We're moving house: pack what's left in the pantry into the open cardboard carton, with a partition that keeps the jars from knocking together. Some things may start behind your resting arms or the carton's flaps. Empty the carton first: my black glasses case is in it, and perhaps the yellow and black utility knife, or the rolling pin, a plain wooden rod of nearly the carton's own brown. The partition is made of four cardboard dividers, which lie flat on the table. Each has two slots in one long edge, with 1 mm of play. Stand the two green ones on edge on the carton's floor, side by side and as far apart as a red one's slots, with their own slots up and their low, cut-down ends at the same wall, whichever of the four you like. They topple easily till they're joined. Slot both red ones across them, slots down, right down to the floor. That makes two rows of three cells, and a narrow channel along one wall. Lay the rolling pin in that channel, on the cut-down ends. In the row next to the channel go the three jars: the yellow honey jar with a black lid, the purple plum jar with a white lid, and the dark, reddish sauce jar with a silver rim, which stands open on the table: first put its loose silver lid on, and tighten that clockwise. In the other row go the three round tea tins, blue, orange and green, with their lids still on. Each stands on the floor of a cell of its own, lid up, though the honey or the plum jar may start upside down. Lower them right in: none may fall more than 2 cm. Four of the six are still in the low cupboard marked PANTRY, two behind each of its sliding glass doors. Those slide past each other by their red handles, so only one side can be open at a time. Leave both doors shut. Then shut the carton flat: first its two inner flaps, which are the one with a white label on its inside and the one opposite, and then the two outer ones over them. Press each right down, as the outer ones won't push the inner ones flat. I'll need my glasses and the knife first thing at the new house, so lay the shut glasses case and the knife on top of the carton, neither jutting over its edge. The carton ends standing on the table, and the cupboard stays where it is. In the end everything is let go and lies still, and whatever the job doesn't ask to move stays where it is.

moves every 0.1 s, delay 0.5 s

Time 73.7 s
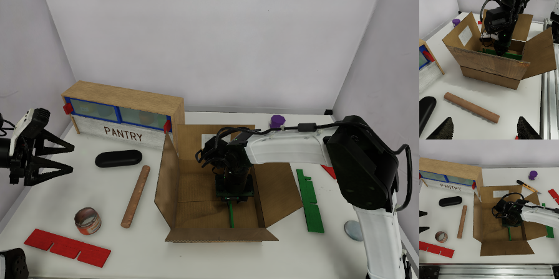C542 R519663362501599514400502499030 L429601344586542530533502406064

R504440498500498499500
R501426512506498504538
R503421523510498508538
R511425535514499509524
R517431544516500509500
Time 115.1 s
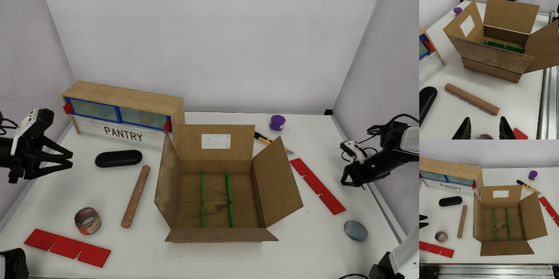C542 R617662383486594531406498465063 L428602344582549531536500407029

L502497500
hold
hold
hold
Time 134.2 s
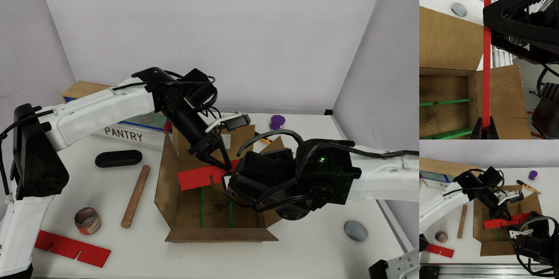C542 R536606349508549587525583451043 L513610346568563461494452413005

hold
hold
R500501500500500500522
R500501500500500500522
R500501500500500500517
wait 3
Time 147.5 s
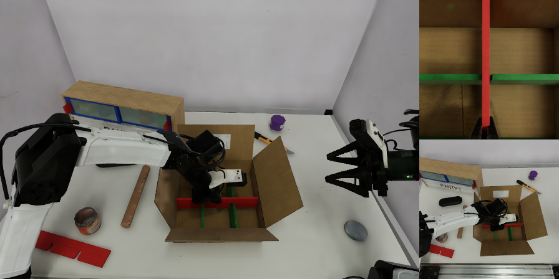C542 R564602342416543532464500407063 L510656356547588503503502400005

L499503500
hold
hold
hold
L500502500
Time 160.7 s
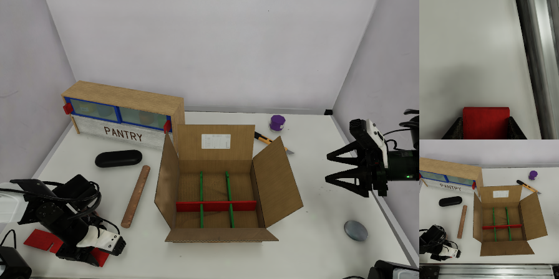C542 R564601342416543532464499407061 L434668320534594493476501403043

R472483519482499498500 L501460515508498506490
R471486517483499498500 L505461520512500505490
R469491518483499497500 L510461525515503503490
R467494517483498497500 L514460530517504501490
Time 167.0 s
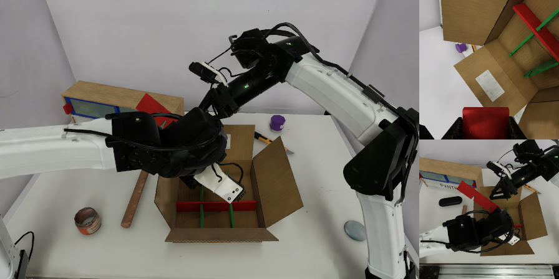C542 R493590366418554479483442420050 L504608350541566563441572464043

hold
hold
hold
R495502499501499501500 L501502500
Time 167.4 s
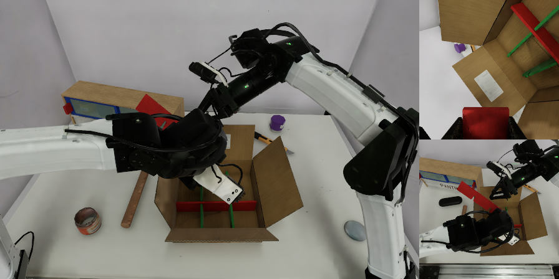C542 R493590366418554479483442420050 L504608350541566563441572464043

R489504499502499501500 L501502500
R484507498 L501502500
R481509497502498500500 L501502499
R483511498 L501502499
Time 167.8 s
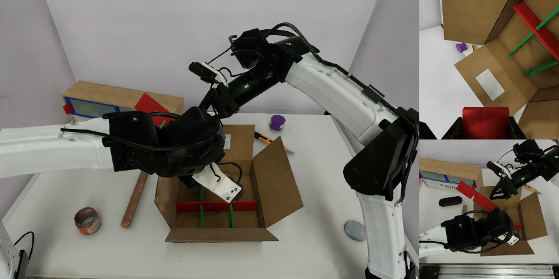C542 R493590366418554479483442420050 L504607350541565563441572464043

R486513501
R487512504
R487510504
R489510503
R489512502
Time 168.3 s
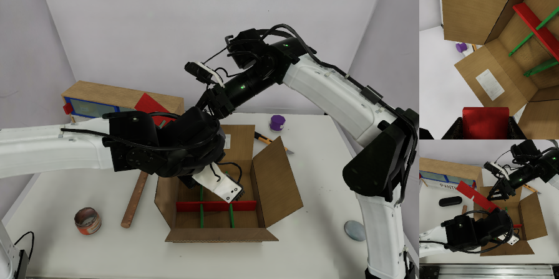C542 R490591364418553477485443419050 L504607350541565563441572464043

R490515502
R491516501
R492513501
R494509501
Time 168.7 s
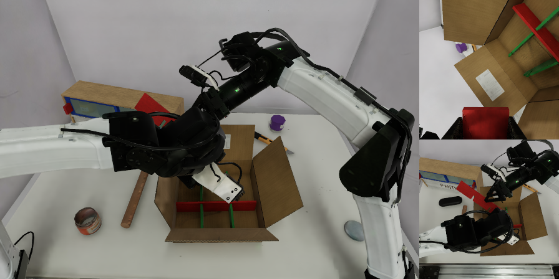C542 R487591363418553477486443419050 L504607350541565563441572464043

R495504502
R496504502
R497503502
R497503501
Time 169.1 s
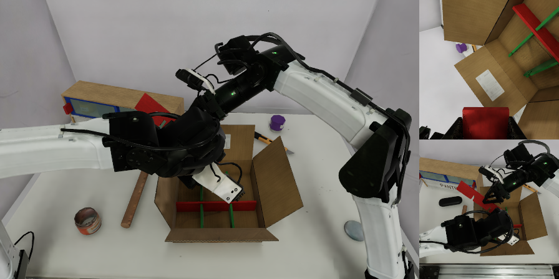C542 R486595363419553476485442420050 L504607350542565563441572464043

R498503501
R499502500
hold
R500498500
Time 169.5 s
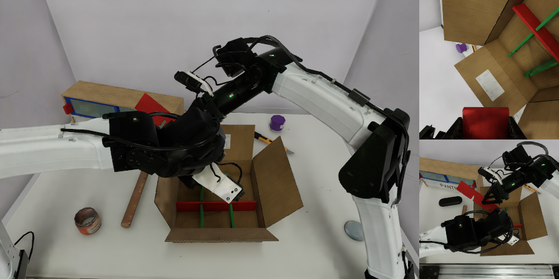C542 R485595363419553477485443420050 L504607350542565563441572464043

R501496500
R501496499
R501496499
R501496499
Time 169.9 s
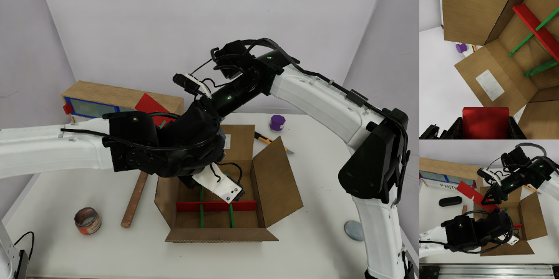C542 R485596363419554478484443419050 L504607350542565563441572464043

R501496499500499500460
R501496499500499500460
R501496499500499500464
R501499502500500500489
R501502502499500500495
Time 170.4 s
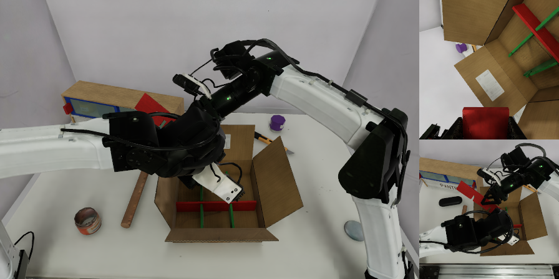C542 R484597364419555478484444419050 L504607350541566563441572464043

R501502502
R501501501
hold
hold
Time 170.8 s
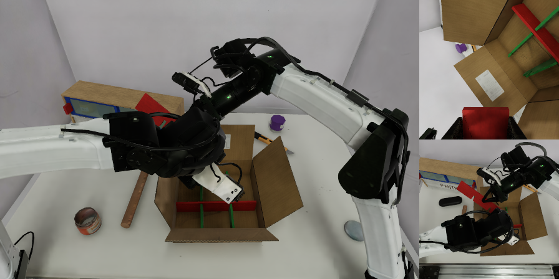C542 R484595363419554478485444419005 L504608350541566563441572464043

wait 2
L500500501500499500522
L500500501500499500522
L500500501500499500518
L500498501
R499502501 L500495501
R499502502 L500495501
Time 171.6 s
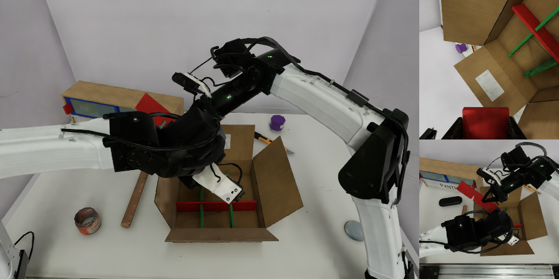C542 R484595363419554478485444418005 L504608350541566563441572464046

R507509510506503495495 L491489492499499500500
R515515518513505490495 L483484484499498502500
R524520525518507485495 L476477475497499502500
R532522530522507482495 L471470470496500501500
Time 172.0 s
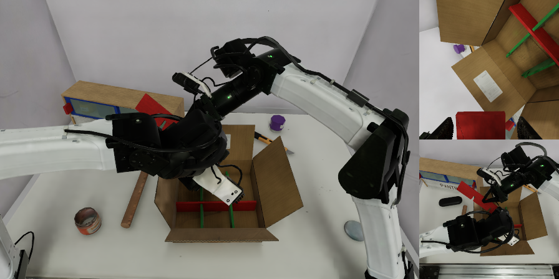C542 R484595362419554477485443419005 L504609350540567563440571464063

R538521532524506480495 L458472477489501499500
R541518530525505479495 L450476485483501498500
R541515527525503478495 L444486493478500497500
R541512524524502478495 L442498498475499498500
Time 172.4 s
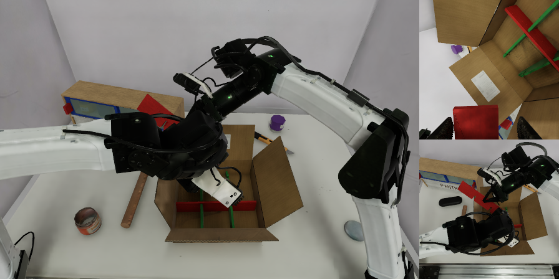C542 R486597364420557480482446418005 L503609347539568562438569462063

R534506517520500482495 L456506497479499500500
R533510516518499482495 L457514493477499500500
R532515516517498480495 L458517491476499499500
R526511512514498484495 L465515492480499498500
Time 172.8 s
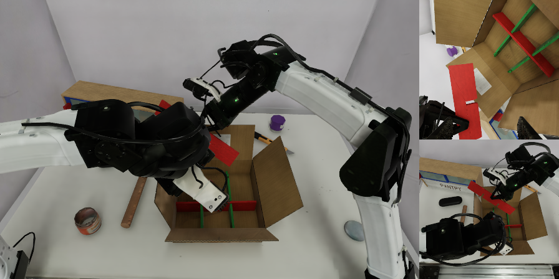C542 R495605373432573497468467411005 L492601341540574553438565456064

R521523510511497484495 L464510493481497496500
R515534508507496483495 L468507491481497494500
R512536506505496484495 L470509493482497494500
R506541507505495485495 L466510495481494493500
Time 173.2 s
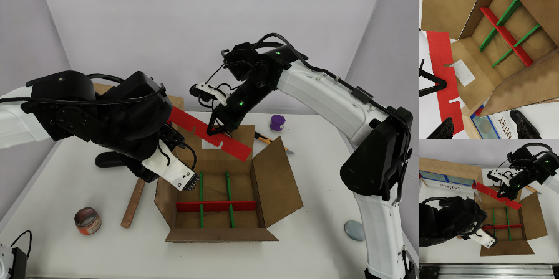C542 R503610378444583507465484408005 L480601343539583540441556442064

R503551505502494485495 L466509493479494491500
R501546503502495487495 L473508491482495492500
R497545502502495489495 L473507490482494490500
R495542501503495490495 L474507487481494488500
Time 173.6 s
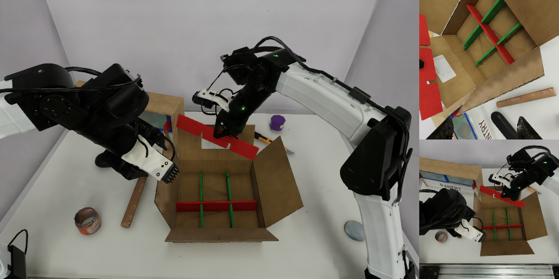C542 R506614380453588511466493406005 L471603344540586531446550432064

R495539501503495493495 L469507488479491486500
R496539501503495493495 L467504490479489484500
R500537499502496494495 L472502486479490481500
R502533498502497494495 L476501484480490480500
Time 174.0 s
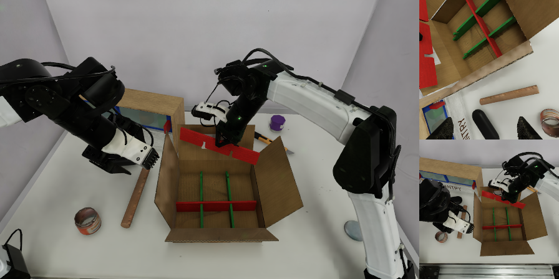C542 R508627381462592508467495406005 L461605346543587522457542420064

R501524498503497495495 L479500483481490479500
R500516499503497496495 L482498483482490477500
R499509500504497496495 L484496483483490476500
R500508499504497496495 L486494483485490475500
